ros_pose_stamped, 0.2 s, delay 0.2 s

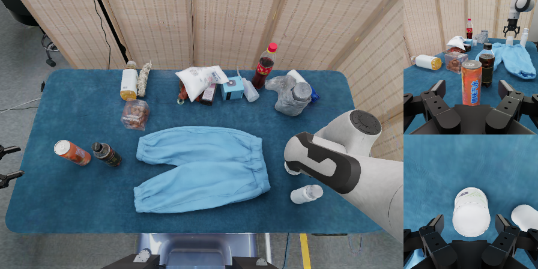R 446 -379 86, 1 0 -100, -98 -19 -1, 77. L 396 566 173, 43 -87 -24, -90 -44 0, 78. Camera 229 -20 847, 37 0 -93, 2 -100 0
right_pose: {position: {x: 0.4457, y: -0.3786, z: 0.0864}, orientation: {x: -0.770, y: 0.637, z: -0.001, w: 0.004}}
right_gripper: {position: 0.0770}
left_pose: {position: {x: 0.3961, y: 0.5662, z: 0.1725}, orientation: {x: 0.668, y: -0.416, z: 0.523, w: 0.328}}
left_gripper: {position: 0.0780}

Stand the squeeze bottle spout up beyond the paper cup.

right_pose: {position: {x: 0.4912, y: -0.3569, z: 0.1905}, orientation: {x: -0.873, y: 0.483, z: -0.064, w: 0.012}}
left_gripper: {position: 0.0782}
